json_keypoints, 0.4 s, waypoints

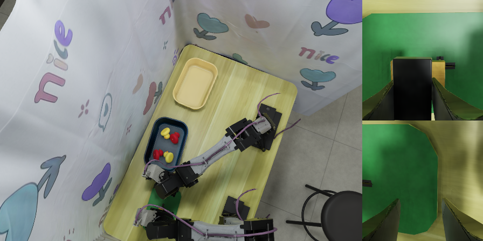R 298 193 46, 43 27 -86, 9 -96 -25, 38. L 284 319 80, 60 4 -80, 11 -99 3, 31. Camera 234 183 1348, 9 -22 -97, -93 -38 0
{"right": {"points": [246.6, 161.3, 150.0, 295.5, 221.3, 53.7, 300.5, 165.0, 38.9]}, "left": {"points": [212.4, 314.5, 175.6, 287.0, 293.9, 80.4, 281.5, 344.2, 78.7]}}

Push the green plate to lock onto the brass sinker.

{"right": {"points": [245.6, 159.3, 144.3, 294.3, 216.5, 46.4, 299.4, 160.7, 33.3]}, "left": {"points": [212.3, 314.5, 175.5, 285.4, 309.1, 79.9, 283.1, 329.0, 79.2]}}
